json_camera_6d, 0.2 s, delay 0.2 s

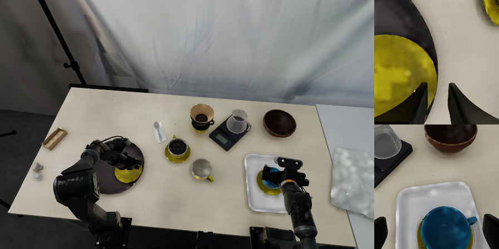R 361 179 888, 13 -22 97, 98 17 -9, 99. L -234 187 1012, 44 39 81, 89 -7 -45, 21. Camera 1023, 2 -56 -83
{"right": {"position": [0.361, 0.179, 0.888], "rotation": [0.141, -0.961, -0.239, 0.982, 0.167, -0.093], "gripper": 0.099}, "left": {"position": [-0.234, 0.187, 1.012], "rotation": [0.121, -0.918, 0.377, 0.891, -0.067, -0.450], "gripper": 0.021}}

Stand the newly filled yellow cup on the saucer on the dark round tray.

{"right": {"position": [0.361, 0.180, 0.888], "rotation": [0.140, -0.961, -0.238, 0.982, 0.166, -0.093], "gripper": 0.100}, "left": {"position": [-0.139, 0.168, 1.004], "rotation": [0.648, -0.754, 0.107, 0.652, 0.476, -0.590], "gripper": 0.020}}
